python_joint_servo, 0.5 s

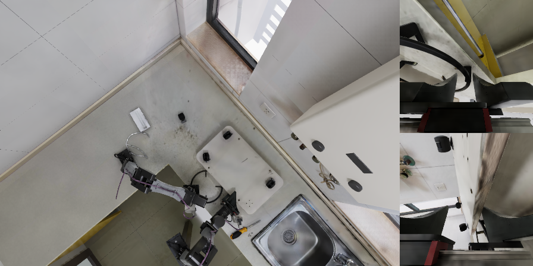R joints 16 113 30 74 6 92, 433 -170 91, 97 16 -16, -16 0 -99, 87. L joints -56 123 92 -55 -2 65, 257 -8 32, 7 -4 -100, -85 52 -8, 42. Camera 343 46 1491, 9 13 -99, 84 -55 0
right.servo_j([0.278, 1.966, 0.516, 1.285, 0.109, 1.612])
right.gripper.move(0.087)
left.servo_j([-0.983, 2.144, 1.608, -0.961, -0.037, 1.139])
left.gripper.move(0.042)

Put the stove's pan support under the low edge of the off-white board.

right.servo_j([0.280, 1.975, 0.517, 1.212, 0.121, 1.604])
left.servo_j([-0.983, 2.147, 1.587, -0.959, -0.027, 1.139])
